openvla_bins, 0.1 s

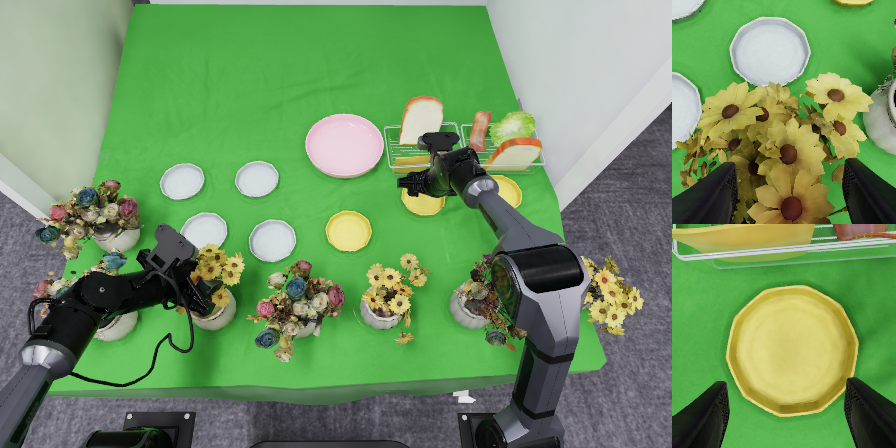R 213 -83 914, 0 7 100, 100 0 0, 61. L -240 90 723, 37 -5 93, 79 54 -28, 55. Camera 855, 1 -47 -88

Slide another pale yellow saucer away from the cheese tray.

129 128 128 128 128 128 153 128 128 128 128 128 128 139
